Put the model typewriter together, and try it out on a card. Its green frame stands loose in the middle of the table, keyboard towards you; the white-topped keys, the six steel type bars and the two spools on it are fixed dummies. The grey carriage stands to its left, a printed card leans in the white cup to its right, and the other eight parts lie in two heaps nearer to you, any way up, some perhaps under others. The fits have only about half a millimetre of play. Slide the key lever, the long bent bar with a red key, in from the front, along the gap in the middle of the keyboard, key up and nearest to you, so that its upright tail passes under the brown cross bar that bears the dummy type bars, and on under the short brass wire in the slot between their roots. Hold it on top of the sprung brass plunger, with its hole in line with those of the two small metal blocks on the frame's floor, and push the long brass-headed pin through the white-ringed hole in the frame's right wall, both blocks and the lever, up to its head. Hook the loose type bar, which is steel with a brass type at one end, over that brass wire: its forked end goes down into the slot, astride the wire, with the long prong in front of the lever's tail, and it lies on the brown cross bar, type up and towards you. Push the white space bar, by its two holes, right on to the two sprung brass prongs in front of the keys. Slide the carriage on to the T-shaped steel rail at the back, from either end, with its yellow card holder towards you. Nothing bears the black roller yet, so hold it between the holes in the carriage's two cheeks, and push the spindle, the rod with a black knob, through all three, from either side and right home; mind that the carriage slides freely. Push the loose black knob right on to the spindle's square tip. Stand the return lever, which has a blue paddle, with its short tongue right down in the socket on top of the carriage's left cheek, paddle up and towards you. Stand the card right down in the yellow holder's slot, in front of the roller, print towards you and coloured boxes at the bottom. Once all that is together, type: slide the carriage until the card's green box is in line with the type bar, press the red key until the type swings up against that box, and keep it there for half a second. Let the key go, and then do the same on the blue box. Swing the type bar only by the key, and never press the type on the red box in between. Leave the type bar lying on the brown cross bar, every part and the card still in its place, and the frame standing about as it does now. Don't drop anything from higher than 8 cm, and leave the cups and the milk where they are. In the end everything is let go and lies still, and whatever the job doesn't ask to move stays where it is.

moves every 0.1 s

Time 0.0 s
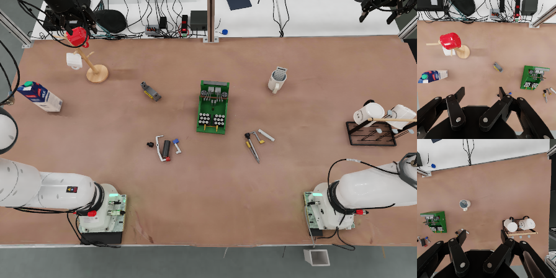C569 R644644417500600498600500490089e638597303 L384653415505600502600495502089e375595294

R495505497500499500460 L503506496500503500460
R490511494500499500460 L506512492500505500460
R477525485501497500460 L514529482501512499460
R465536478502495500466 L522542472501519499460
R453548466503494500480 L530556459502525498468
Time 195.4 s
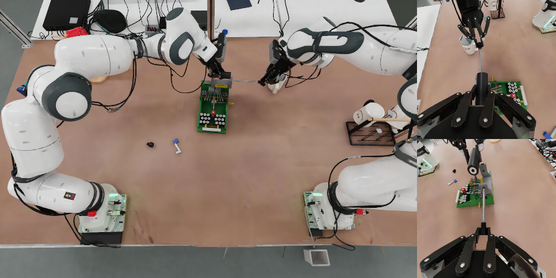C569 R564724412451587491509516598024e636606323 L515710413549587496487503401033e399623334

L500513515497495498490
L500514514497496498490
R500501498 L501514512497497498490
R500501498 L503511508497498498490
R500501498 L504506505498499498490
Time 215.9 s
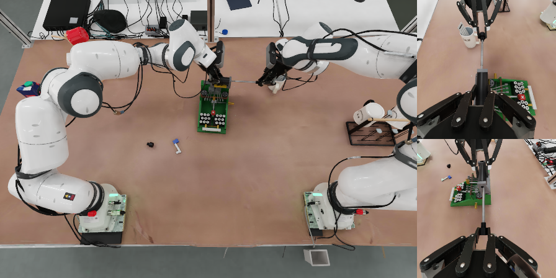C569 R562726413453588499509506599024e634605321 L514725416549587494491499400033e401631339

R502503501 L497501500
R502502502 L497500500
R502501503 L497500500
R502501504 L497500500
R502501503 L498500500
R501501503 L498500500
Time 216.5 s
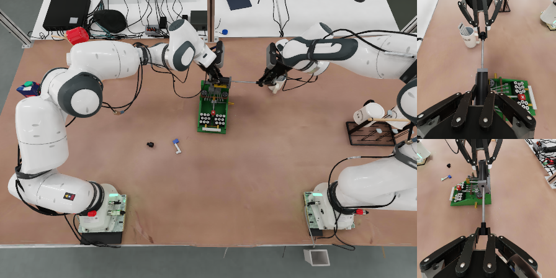C569 R562727413453589499509505599025e634605321 L514726416549587495491499400033e401631339

R500501502
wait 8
R499500500500500501490
R499500499
R498498497500500502490
R497497496500500503490
R496496496500501503490
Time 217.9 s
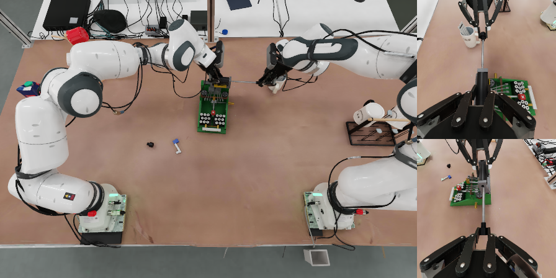C569 R562727413453588500509505599025e634605321 L514726417549587495491499400033e401631339

R497496496
R497496497
R498495497
R499495498
R499495498
R499495498
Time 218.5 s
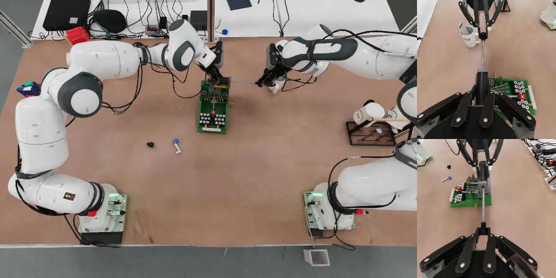C569 R561727413452588500509505599025e634605321 L514726416549587494491498400033e401631340

R499495498
R500496498
R500496498
R500497498
R500498498
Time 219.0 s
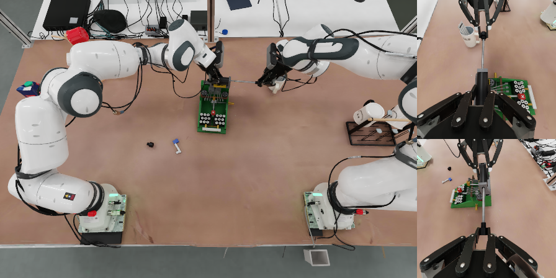C569 R561726413451587500510505599025e634605321 L514726417549587494491498400033e401631340

R501499499
hold
R502501500
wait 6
R499500501
R498501501500499501490
R497501501
R494501501
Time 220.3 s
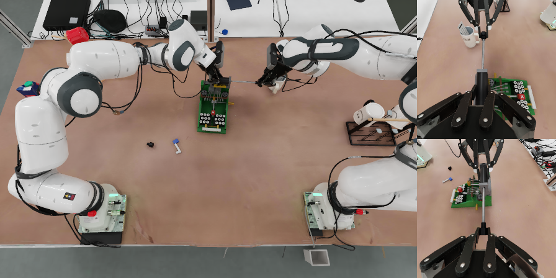C569 R561726412451587500509505599025e634605320 L514725416549587494491498400033e401631339

R492501502
R491501502
R489501502
R488501502
R487501503
R485501503501500501490
R483501503502500501490
R482501503503500501490
R483502502504500501490
R484503502505500500490
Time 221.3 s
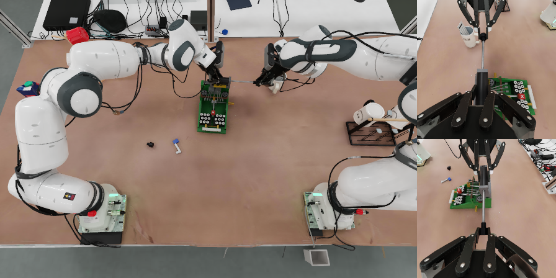C569 R558725413451587503509501600024e633605320 L514725416549587494491499400033e401631339

R485503502505500500490
R486503502506500500490
R487502501506500500490
R488502501506500501490
R488502500505500501490
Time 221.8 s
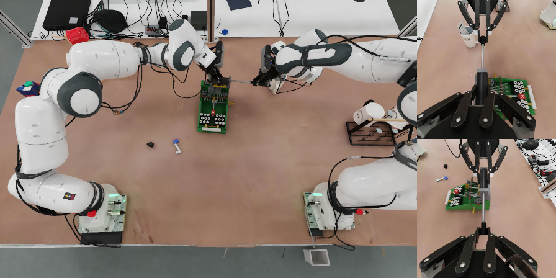C569 R555726413451587509508495599024e632605320 L514725416549587494491499400033e401631339

R488501500504500500490
R487501500
R488501500
R487501501
R486502501
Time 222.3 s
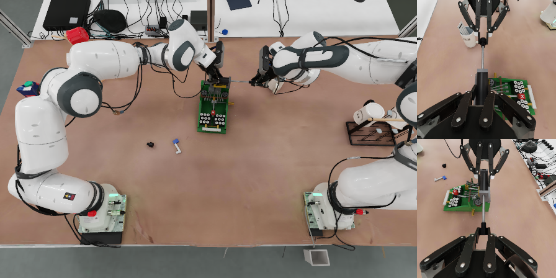C569 R553726413451587511508491599024e631605320 L514725416549587494491499400033e401631339

R486502501
R484502501
R483503501
R483503501
R481503502
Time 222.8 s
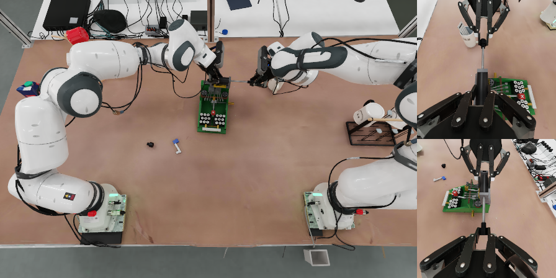C569 R551725413451587512508490599024e630605320 L514726416549587494491499400033e401631339

R480503502
R480504502
R479504503499500500490
R478504503
R478505504
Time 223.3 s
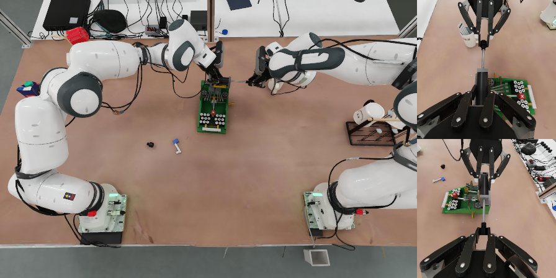C569 R549725413452587513509490599024e629605319 L514726416549587494491499400033e401631339

R477505504
R476506504
R475506504
R472506504
R470506504 L502499499
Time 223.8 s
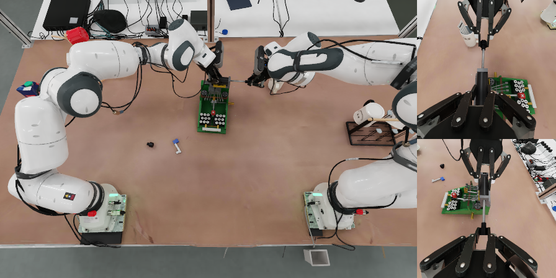C569 R548725414452587514508489599024e629605320 L513726417549587494491499400033e401631339

R470506504 L502499499
R468506503499500502490 L503499499
R466506504 L504499499
R466506504 L505499499
R500500500500500500490 L505499499
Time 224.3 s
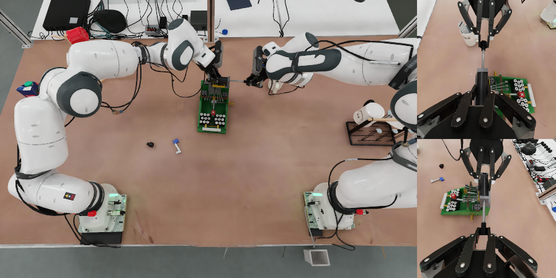C569 R547725414453587514509489599024e628605320 L512726417548587494491498400033e401631339

R500500500 L506499498
L506499498
L505500498
L505500498
L504500499
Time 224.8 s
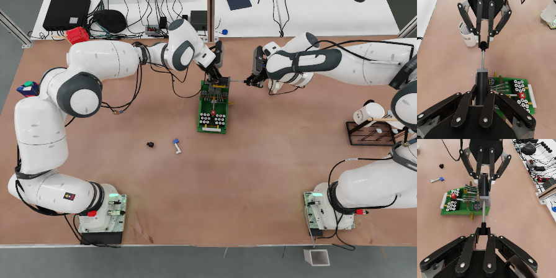C569 R547725414453587514509489599024e628605320 L513726417549587495491499400033e401631339

L503500499
L502500499
hold
hold
R497500501
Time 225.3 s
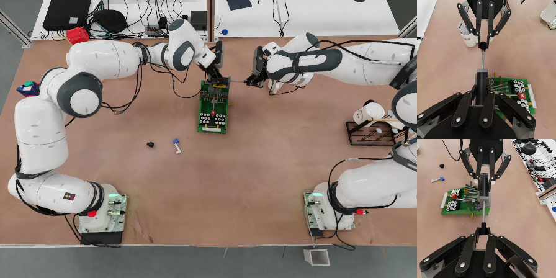C569 R547725414453587514508489599024e629605320 L513726416549587495491499400033e401631339

R495500501
R492501501
R489501501
R488501501
R485502502
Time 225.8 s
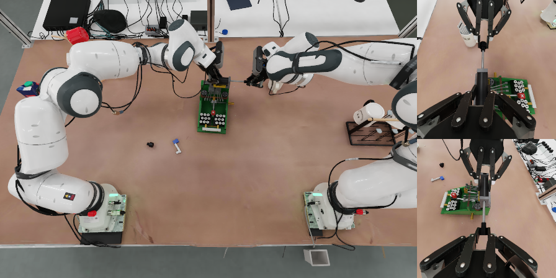C569 R547725414453587514508488599024e629605320 L513726416549587495491499400033e401631339

R482502502
R481503502
R478503502
R476504503499501502490
R475504503
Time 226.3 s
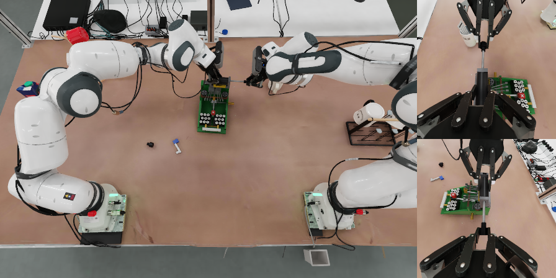C569 R547725414454588514508488599024e628605320 L513726416549587495491499400033e401631339

R472504503499501503490 L502499500
R470505504499501503490 L502499500
R469505504499501503490 L503499500
R467505504499500503490 L503499499
R500500500500500500490 L504499499
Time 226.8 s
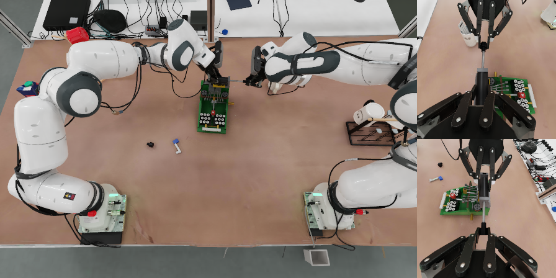C569 R546725414454588515509488599024e628605320 L513726417549587495491499400033e401631339

R500500500 L504499499
L503500499
L502500500
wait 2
R499500500
R498500501
R495500501
R492501501500500501490
R491501502
R488501502
R485502502499500502490
R484502503
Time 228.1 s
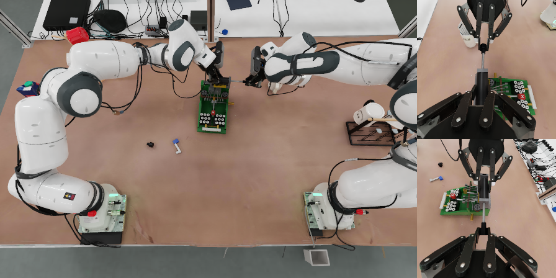C569 R546725414454588514508488599024e628606320 L514726416549587494491499400033e401631339

R481502503
R478502504499501503490
R478503504499501503490
R475503504499501503490
R474503504498501503490
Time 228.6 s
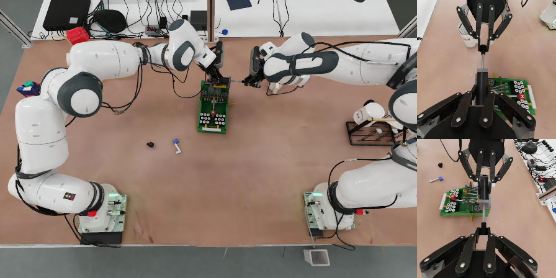C569 R544725414454588514508488599024e627606321 L514726416549587494491498400033e401631339

R476503504498501503490
R477503504499501503490
R478503504499501503490
R478503504
R478503504
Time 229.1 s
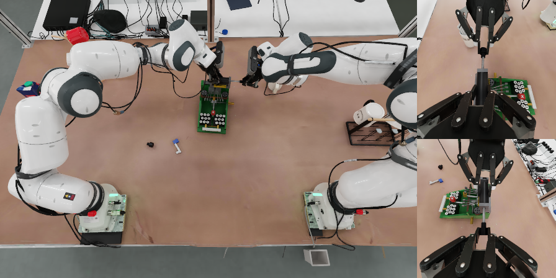C569 R542725414453587514509489599024e627607322 L514726416549587494491499400033e401631339

R476503505501501502490
R475503505502501502490
R476503505
R476503504503501501490
R476503504504501501490
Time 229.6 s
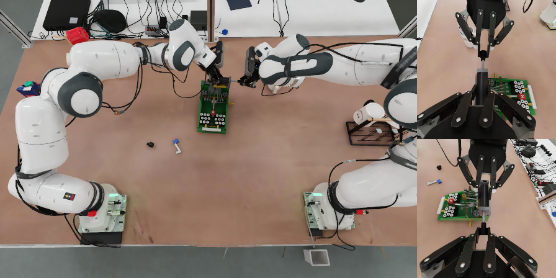C569 R539725414453587516509486599024e626607322 L514726416549587494491499400033e401631339

R477503504505501501490
R479503504505501501490
R482503503505501501490
R485503503505501500490
R487503503505501500490
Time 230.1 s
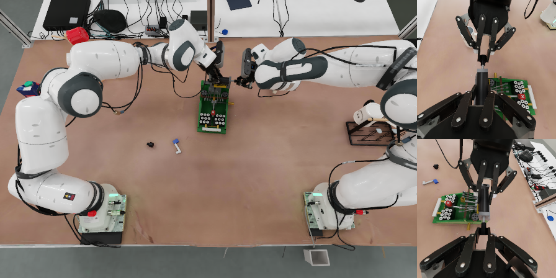C569 R535725415453585521508480598024e624608323 L514726416549587494491499400033e401631339

R488503503505501500490
R488503503505501500490
R488503503505501500490
R488503503506501500490
R487504503506501500490
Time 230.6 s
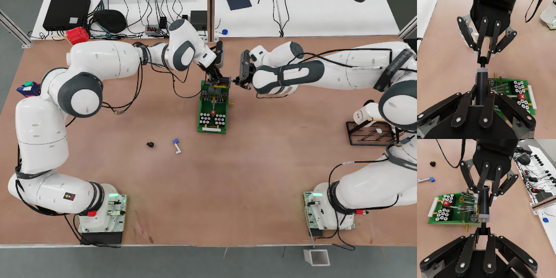C569 R533725415453584526508474596024e622608323 L514726416549587494491499400033e401631339

R487504503506501500490
R487504503505501500490
R488503502504501500490
R489503502503501501490
R491503501
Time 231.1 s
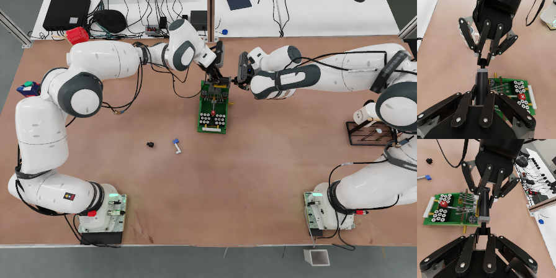C569 R532726415453583530507470595024e621608322 L514725417549587494491499400033e401631339

R492503501
R493503501
R493503501
R495503501
R496503501
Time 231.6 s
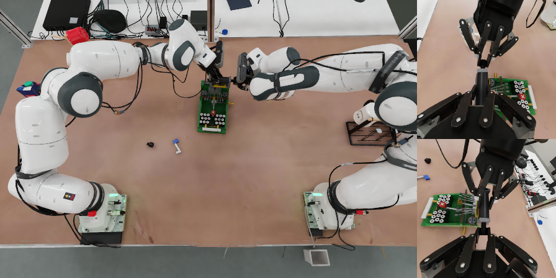C569 R531726416453583531508468595024e620608323 L514725417549587495491499400033e401631339

R496503501
R496503501
R497503501 L499500499500501500514
R497502501 L499500499500501500512
R498501501 L499498499500501500512
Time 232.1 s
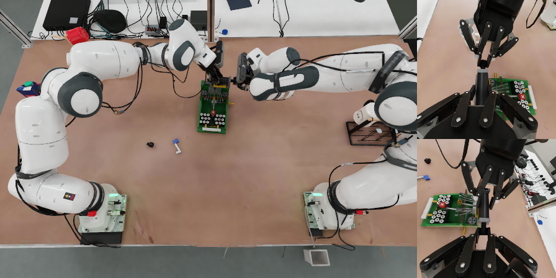C569 R530726415453583532508468595024e620609323 L514725417549587495491499400042e401631339

R500500501 L499497499500501500506
R503500502 L498491500
R504499501 L497484501
R504499501 L492473498499497502500
R504499501 L488465494497494503500
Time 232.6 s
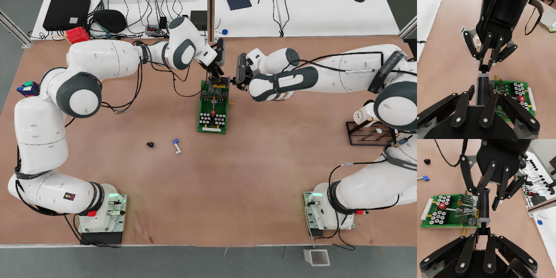C569 R530726415453582532508468594024e620609323 L516722417550586496491500400045e401631339

R504499501 L474462481492484508494
R504499501 L461463469488474513494
R504499501 L443473455484461519495
R504499501 L429482445482451523500
R504499501 L421498439484444525500
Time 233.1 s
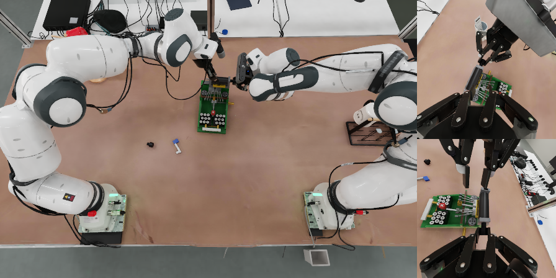C569 R530726415453582532509469595024e620609323 L505710406538592498534484407039e399616326

R504499501 L418511437486441525500
R504499501 L417525438490439524500
R504499501 L416534440493439524500
R504499501 L420537445497441522500
R503499501 L438527461501457517500
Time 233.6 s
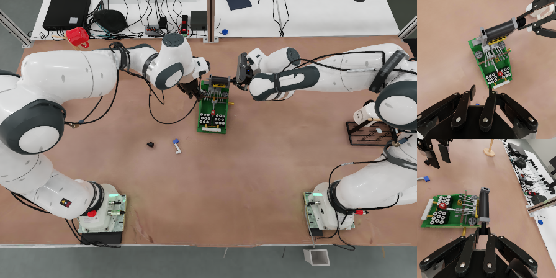C569 R530726415453582531509469595024e621609323 L481720384511599502591491461039e397603308

R503499501 L441525463503457516500
R502499501 L456514476504470511500
R502499501 L451517472506465512500
R502499501 L460511480506473510500
R502499500 L452517472507466512500
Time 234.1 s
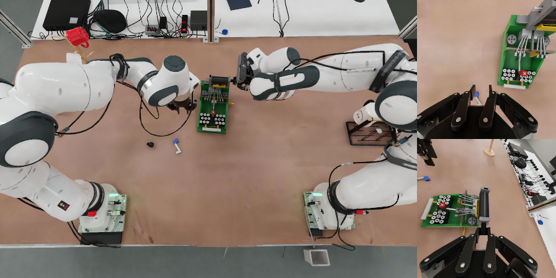C569 R531726416453582531508469595024e621609323 L469728373496600504600504501039e395600302

L461511479507474510500
L454516472509467511500
L462511479508474509500
L453515472511467511500
L461510479509475510500
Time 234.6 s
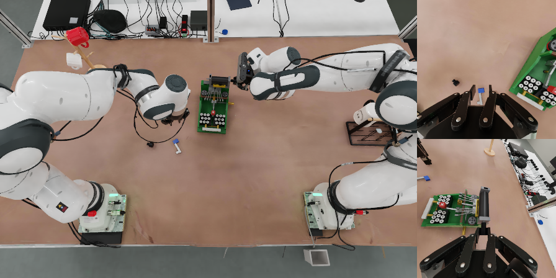C569 R531726416453582531508469595024e621609323 L456736362482598507589513544039e395598298

L453515473513469511500
L461510480511476509500
L453516473514469511500
L461510480511476509500
L454516475516470511500
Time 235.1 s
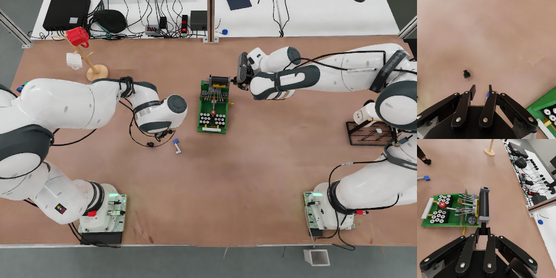C569 R531726416453583531508469595024e621609323 L445745351469595509565514575039e395598296

L449522470519465512500
L450523471520465512500
L455524472518469511500
L468517484513481508500
L479510496508490506500
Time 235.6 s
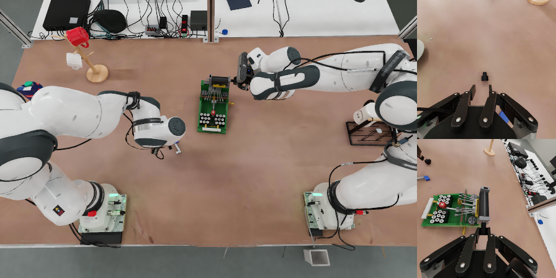C569 R531726416453583531508469595024e621609323 L431752339456589512530502595039e397598296

L487504504505496504500
L490500508503499504500
L492499508503500504500
L492499507503501504500
L493499507503501503500
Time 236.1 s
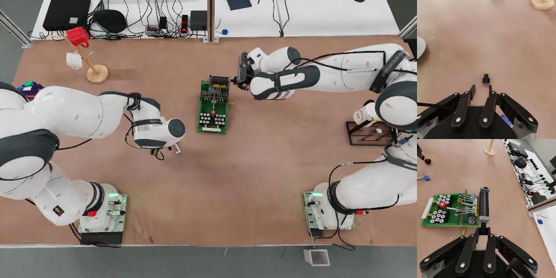C569 R531726416453583531508469595024e621609323 L430753340454588512527501596039e398599296

L495500506502501503500
L497500504
L499501502
hold
L502501501
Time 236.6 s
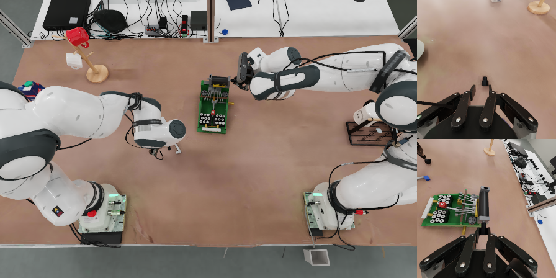C569 R531726416453583531508469595024e621608323 L428753341452587514527500596039e398599297

hold
hold
hold
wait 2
L498502501
L496505501
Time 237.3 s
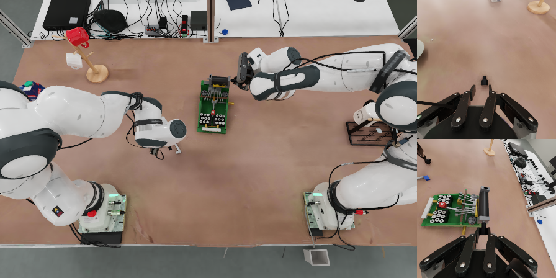C569 R531726416453582531508469595024e621608323 L429753341452586514527500596039e399599297

L493513503
L490519504
L490524504
L490526504
L492522502
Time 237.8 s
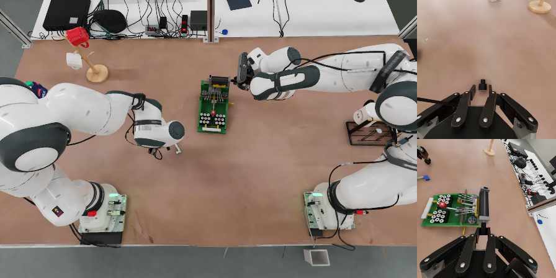C569 R531726416453582531508469595024e621608323 L425759343450586515528500596039e401601301

L495517501
L498511501e506503501
L500507501499500497500e505501498
L502504501
L503502498
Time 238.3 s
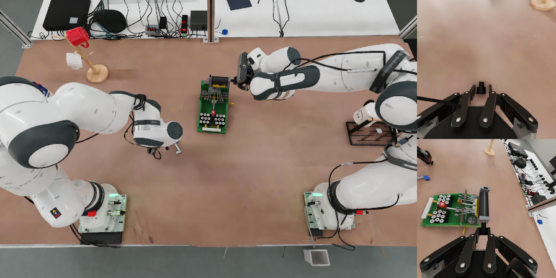C569 R531726416453582531508469595024e621608323 L423762344450586515527499596039e404603303

L503501496
L503502496
L502502496
L501501496
L500501496
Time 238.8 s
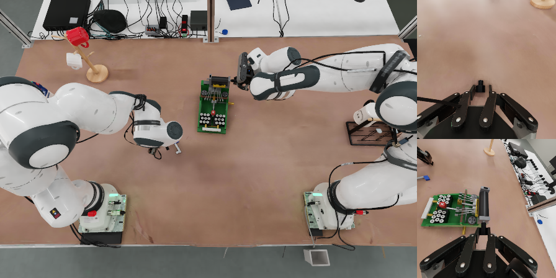C569 R531726416453582531508469595024e621608323 L424762345452586515528499596039e404603302

L499500495
L499500496
L499499497
L500499498
hold
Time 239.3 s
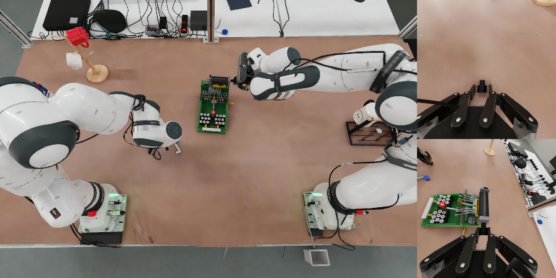C569 R531726416453582531508469595024e621608323 L424763343452587514528500596039e404603302

hold
hold
hold
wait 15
L499499500500500500461
L499499500500500500461
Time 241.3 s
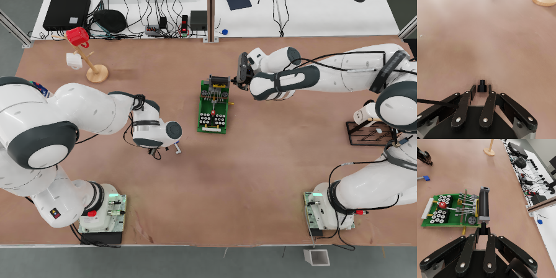C569 R531725416453582531508469595024e621608323 L424763343452587514528500596031e404603302

L499499500500500500463
L500500500500500500475
L500500500500500500476
L500500501500500500476
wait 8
L500496501
L500491501
L501481502499501500490
L501472503498502500490
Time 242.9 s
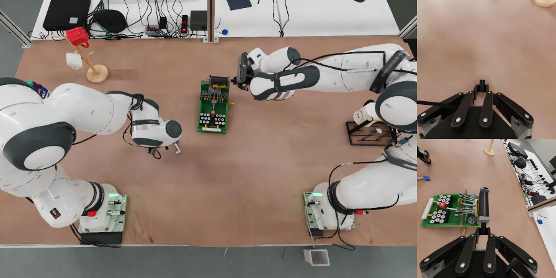C569 R531725416453582531508469595024e621608323 L424760344453587513528501596025e402602301

L507466511492511498490
L514463519487518495490
L521467529481527492490
L518476529484525493490
L522482533482528492490
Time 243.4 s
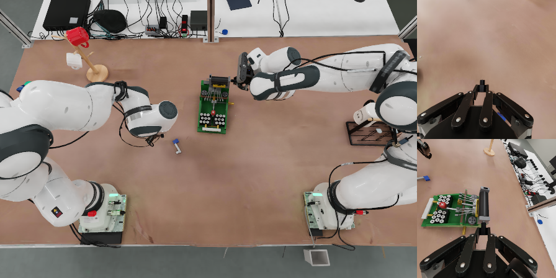C569 R531725416453582531508469595024e621608323 L430748351463593508553514584025e394598296

L520491526485523494490
L526492530483529491490
L524495527486525492490
L528494533484530490490
L525498530486525492490
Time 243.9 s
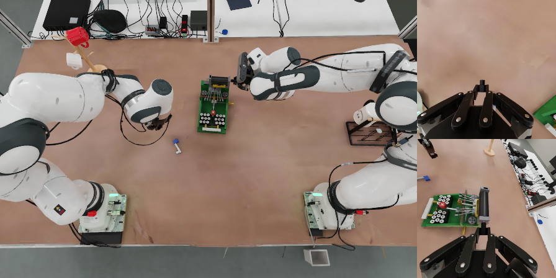C569 R531725416453582531508469595024e621608323 L437742361476597500580520556025e392597297

L530497536485531489490
L526502531488526491490
L530501536485531489490
L525503530488526491490
L531501537487532487490
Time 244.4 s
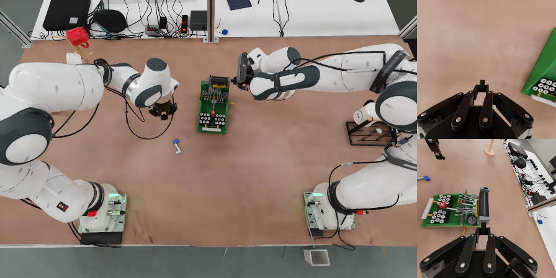C569 R531725416453582531508469595024e621608323 L444737370489599492597513522025e392599301

L527503531490525489490
L532501537488532486490
L526503530490525489490
L532500538490532484490
L526504531492524487490
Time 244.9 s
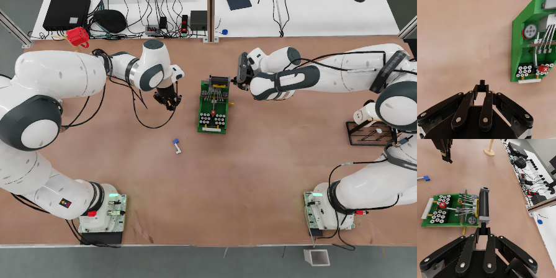C569 R531725416453582531508469595024e621608323 L453732382503599483598494479025e393603310

L533500540491533481490
L539497548492541475490
L547493557493549468490e506545563
L551492565496551464490e503554569
L552493569499552461490
